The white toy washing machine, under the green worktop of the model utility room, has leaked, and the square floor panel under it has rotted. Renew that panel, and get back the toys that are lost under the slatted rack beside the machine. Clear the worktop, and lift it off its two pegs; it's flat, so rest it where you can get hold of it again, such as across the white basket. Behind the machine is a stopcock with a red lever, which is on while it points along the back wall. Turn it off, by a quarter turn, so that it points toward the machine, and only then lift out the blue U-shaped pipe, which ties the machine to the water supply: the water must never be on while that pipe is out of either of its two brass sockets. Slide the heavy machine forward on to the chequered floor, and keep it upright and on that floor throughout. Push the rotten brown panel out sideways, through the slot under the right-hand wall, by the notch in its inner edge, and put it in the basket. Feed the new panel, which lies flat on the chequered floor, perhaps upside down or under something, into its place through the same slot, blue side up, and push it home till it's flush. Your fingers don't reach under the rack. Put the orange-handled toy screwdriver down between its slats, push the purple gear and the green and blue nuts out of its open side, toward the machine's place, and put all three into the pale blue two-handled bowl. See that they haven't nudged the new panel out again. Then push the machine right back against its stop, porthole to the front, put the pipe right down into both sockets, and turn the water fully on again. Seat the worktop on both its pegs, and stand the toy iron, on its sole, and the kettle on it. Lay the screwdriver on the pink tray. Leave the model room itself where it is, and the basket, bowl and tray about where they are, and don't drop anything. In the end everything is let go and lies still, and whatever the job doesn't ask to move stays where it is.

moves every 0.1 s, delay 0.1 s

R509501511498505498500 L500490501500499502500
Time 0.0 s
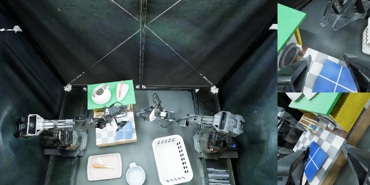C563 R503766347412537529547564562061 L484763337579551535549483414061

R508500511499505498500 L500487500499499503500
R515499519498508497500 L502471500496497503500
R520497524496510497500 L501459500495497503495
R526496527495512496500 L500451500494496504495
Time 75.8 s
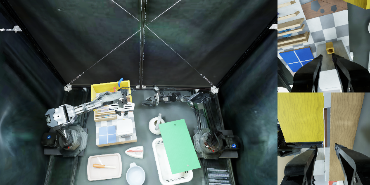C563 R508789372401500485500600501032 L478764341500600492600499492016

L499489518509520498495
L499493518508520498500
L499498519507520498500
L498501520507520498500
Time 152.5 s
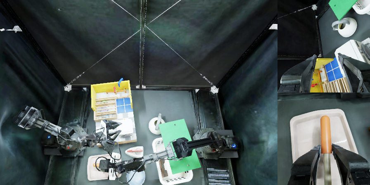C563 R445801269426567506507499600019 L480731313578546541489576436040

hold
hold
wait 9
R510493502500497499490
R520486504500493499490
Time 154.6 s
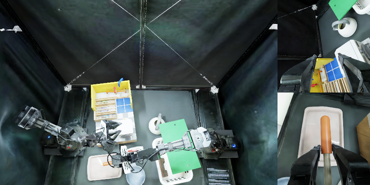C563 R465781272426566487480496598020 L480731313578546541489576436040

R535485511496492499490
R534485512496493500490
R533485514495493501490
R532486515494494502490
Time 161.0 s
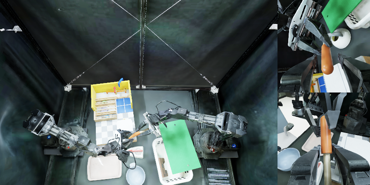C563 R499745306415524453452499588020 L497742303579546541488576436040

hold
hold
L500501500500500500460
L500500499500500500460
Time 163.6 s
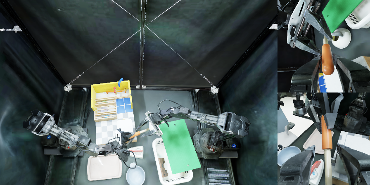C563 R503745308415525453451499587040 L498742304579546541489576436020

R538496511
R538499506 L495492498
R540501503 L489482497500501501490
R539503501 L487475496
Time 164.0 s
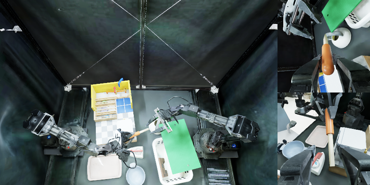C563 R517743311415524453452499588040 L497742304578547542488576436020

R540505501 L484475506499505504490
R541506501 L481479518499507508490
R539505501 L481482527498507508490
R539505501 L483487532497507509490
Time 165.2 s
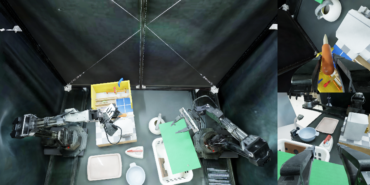C563 R551744312415524454452497588040 L479735330564573522445564447020

R500503500 L479498524496507509490
R500504500 L477500523497509511490
R500503501 L478500521497508510490
L476502521497509511490
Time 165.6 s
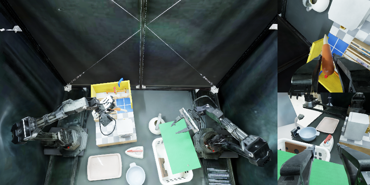C563 R551744312415524453451497587040 L468736342553583515429553453020

L474502521497510511490
L475502520497509510490
L475502520497509510490
L474503520498510511490
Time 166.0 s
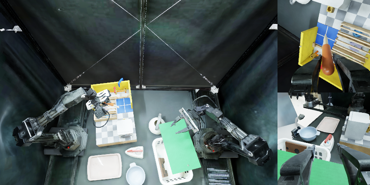C563 R551745312415524453451498587040 L458737350541591509418541461020

L475502520498509510490
L474503521498509511490
L472503522498510512490
L473502521498509511490
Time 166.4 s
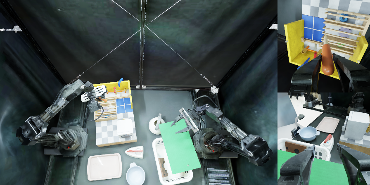C563 R551745312415524453451498587040 L448739358528596504408528471020

L474503520498509510490
L477503519499509509490
L480503516499508508490
L484502514499506507490
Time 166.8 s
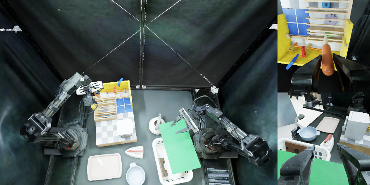C563 R551745312415524453451498587040 L438741366515599502403515480020

L492501507498505504490
L496504504499504504490
L499507502499505503490
L500509501499505503490
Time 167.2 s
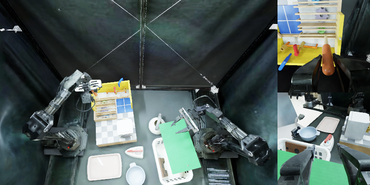C563 R551745312415524453451498587040 L434742369508600501402508484020

L499510499498505503490
L499511499498505504490
L500512498498505504490
L501512498498505503490
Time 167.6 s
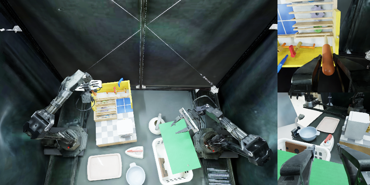C563 R551745312415524453451498587040 L432744371503600501401504487020

L501510497498505502490
L502507496498504502490
L503504495498503501490
L503504495498502500490
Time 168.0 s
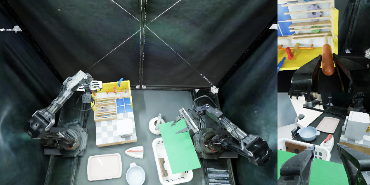C563 R551745312415524453451498587040 L432746372501600501401501490020

L503503495
L502503496
L503502496
L502502497
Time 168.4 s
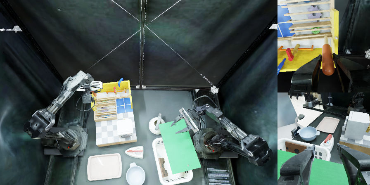C563 R551745312415524453451498587040 L432747371501600500400501490020

L501501498
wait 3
L500500499499500500490
L501500497498501500490
L501501497
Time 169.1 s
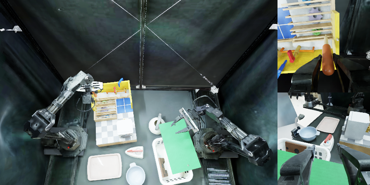C563 R551745312415524453451498587040 L433747370501600499400501492020

hold
L501503500
L501505500
L500507500
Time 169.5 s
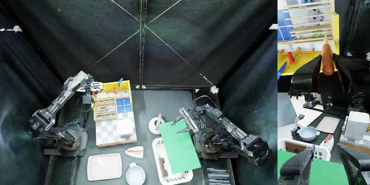C563 R551745312415524453451498587040 L433748370501600498400500492020

L501507500
L501508500
L501508500
L500505500
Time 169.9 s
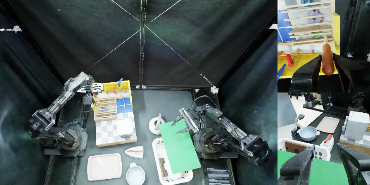C563 R551745312415524453451498587040 L433750369500600497400500492020

L500502500
hold
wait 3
L500508500
L500517500
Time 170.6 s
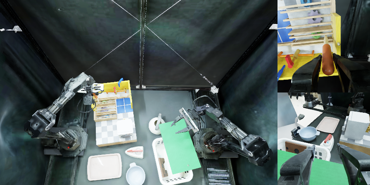C563 R551745312415524453451498587040 L433751369500600497400500492020

L499522500
L499522500
L500514500
L499507500
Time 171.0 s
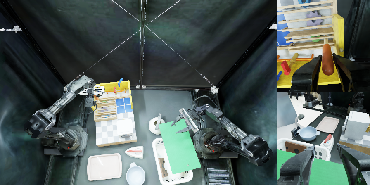C563 R551745312415524453451498587040 L433759369501600497400500492020

L499502500
hold
L510500502
L522499504501500499490
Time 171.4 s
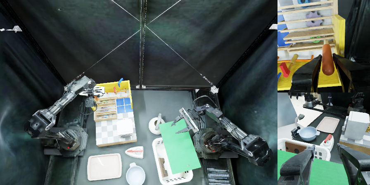C563 R551745312415524453451498587040 L433760369500600497400500492020

L532498506501500498490
L536498506501500497490
L536498506501499497490
L537497506501499496490
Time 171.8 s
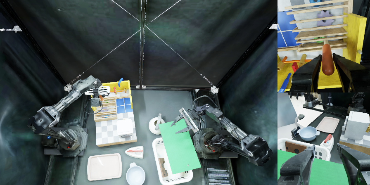C563 R551745312415524453451498587040 L442761370501600497400501493020

L536496507501500496490
L536496507501499496490
L536496507501499497490
L537496506501500497490
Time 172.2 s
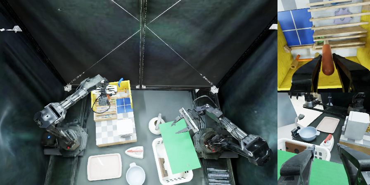C563 R551745312415524453451498587040 L454761372505600497400504493020

L534495503501499497490
L531497499501499497490
L530496497501500497490
L530496497
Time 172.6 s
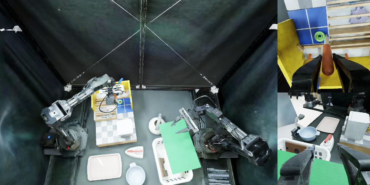C563 R551745312415524453451498587040 L464761373506600498400506493020

L530496496
L529495497501499497490
L520496497
L512496498
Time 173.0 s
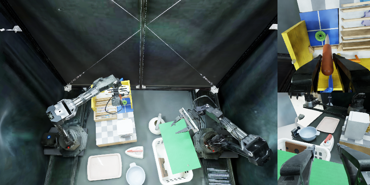C563 R551745312415524453451498587040 L473761372507600498401507493020

L506496500
L505495501
L500482500
L495468499
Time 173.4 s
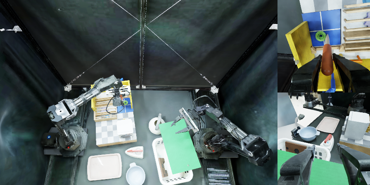C563 R551745312415524453451498587040 L474760372508600498401508493020

L486452497
L480439496501498500490
L471451492501497500490
L463470489501495500490
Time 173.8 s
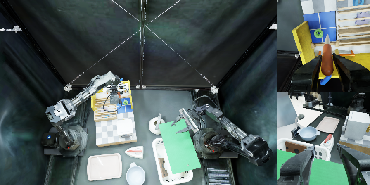C563 R551745312415524453451498587040 L470748369507600497400506493020

L458485487501494500490
L467493491501495501490
L467495491501496502490
L463498488500495502490
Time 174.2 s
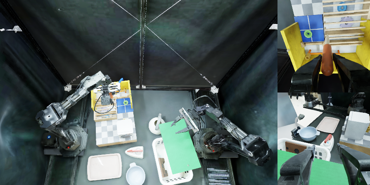C563 R551745312415524453451498587040 L459743365506600498401505489020

L457497487500494502490
L468498491500495501490
L469498491500496502490
L468499489500496503490
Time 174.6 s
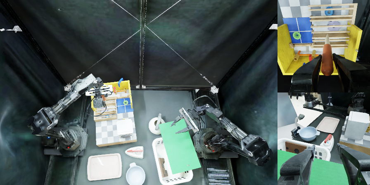C563 R551745312415524453451498587040 L448742361504600498401504485020

L466500489500496503490
L471499492500496502490
L477501494499497502490
L483505495
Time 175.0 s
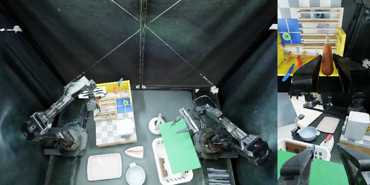C563 R551745312415524453451498587040 L439741358502600498402502481020

L487509497
L490510498500499501490
L491509499
L492508499
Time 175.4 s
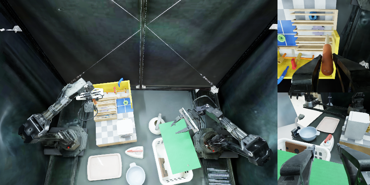C563 R551745312415524453451498587040 L435744356502600498402501480020

L492508499500499501490
L492508499
L493506500
L495504501
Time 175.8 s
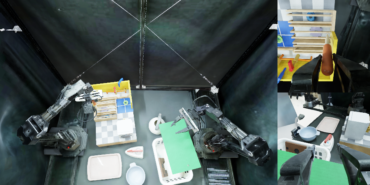C563 R551745312415524453451498587040 L433746355501600498402501480020

L496503501
L496502501
L496501501
L497502502
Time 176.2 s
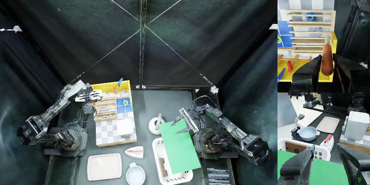C563 R551745312415524453451498587040 L433746355501600498402501480020

L498501501
hold
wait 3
L499499501498499500490
L500499501497499500490
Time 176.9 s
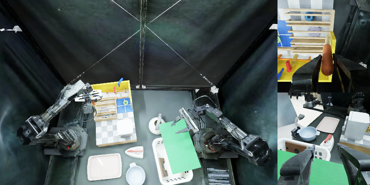C563 R551745312415524453451498587040 L432747356501600498402500479020

L501499502
L502498502
L502500502
L502503501
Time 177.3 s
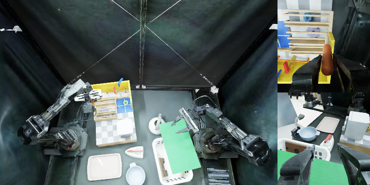C563 R551745312415524453451498587040 L432747356500600495402499478020

L503506501
L502508500
L501509500
L501510499
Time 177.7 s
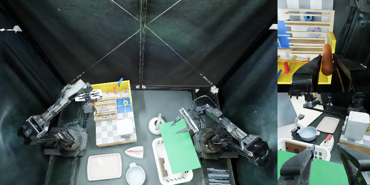C563 R551745312415524453451498587040 L432749356501600496402500478020

L501507499
L501504499
hold
hold
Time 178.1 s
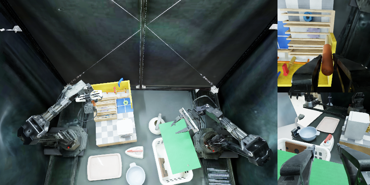C563 R551745312415524453451498587040 L432751356501600496402500478020

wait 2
L501509499
L501518499
L500523499
L500524500
L500515500
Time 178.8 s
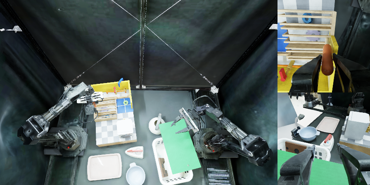C563 R551745312415524453451498587040 L432757356501600495402500478020

L500507500
hold
hold
L511500502500500499490
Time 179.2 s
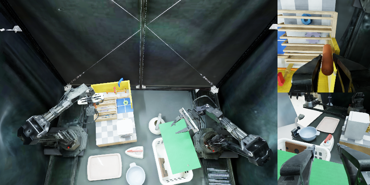C563 R551745312415524453451498587040 L432760356501600495402500478020

L522500504
L531499505501500498490
L536496506502501497490
L538496506502501496490
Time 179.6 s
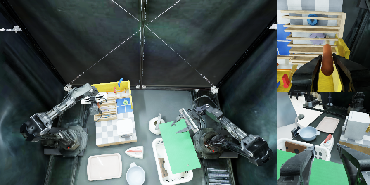C563 R551745312415524453451498587040 L438761357501600494402500478020

L537496506501500496490
L538495506501500496490
L538496506502500497490
L538495506502500497490
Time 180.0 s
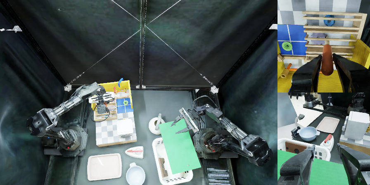C563 R551745312415524453451498587040 L450761358504600494402503478020

L539496506502500496490
L537496506502500495490
L536496504502500495490
L525495502501500496490
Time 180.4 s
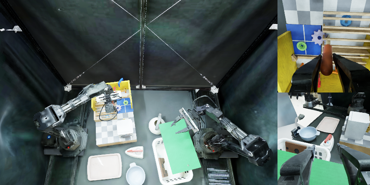C563 R551745312415524453451498587040 L461761360506600495403505478020

L515495501501500497490
L507496500
L506496499
L501483499
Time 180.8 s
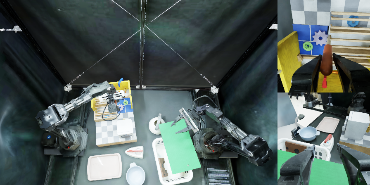C563 R551745312415524453451498587040 L465761361508600495403507478020

L496470498
L490452497
L486438496
L478451487502501500490
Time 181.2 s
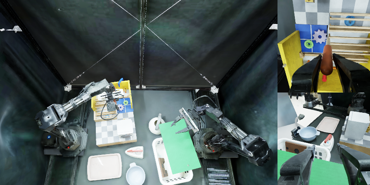C563 R551745312415524453451498587040 L464752359508600495402506479020

L470470481501502501490
L465482478501502502490
L464491475501503503490
L467495477501503503490
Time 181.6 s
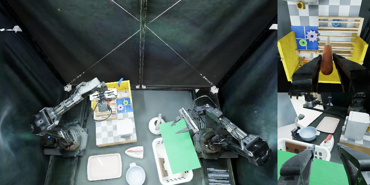C563 R551745312415524453451498587040 L454742353506600495402505480020

L472498480500503503490
L477499483500503503490
L482499488500502502490
L486503491
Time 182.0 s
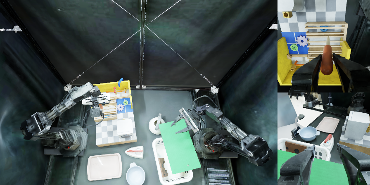C563 R551745312415524453451498587040 L446741347503600495401502483020

L490507494500501502490
L492508496
L494508496
L494507497
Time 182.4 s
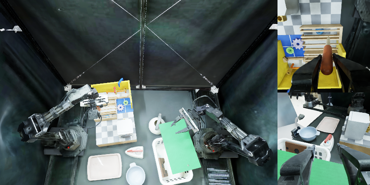C563 R551745312415524453451498587040 L443744345502600494401501484020

L494507497
L494507497
L496504498
L497502499
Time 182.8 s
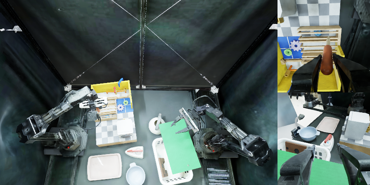C563 R551745312415524453451498587040 L441746344502600494401501484020

L498500500
hold
hold
hold
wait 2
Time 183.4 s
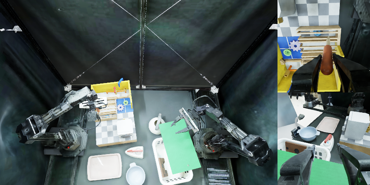C563 R551745312415524453451498587040 L441746344501600495401501484020

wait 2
L499501499499501500490
L500501499497501500490
L500500498497501500490
hold
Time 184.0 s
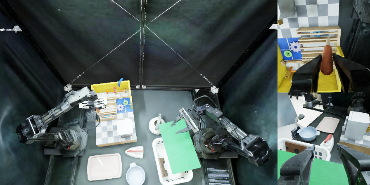C563 R551745312415524453451498587040 L441746343501600494401500486020

L500503502
L501506502
L500508502
L500509501
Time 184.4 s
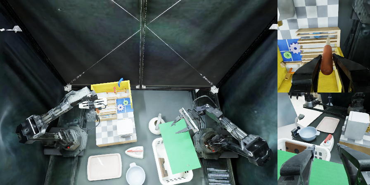C563 R551745312415524453451498587040 L441747343501600493401500487020

L500510501
L500509501
L500505502
L500503502
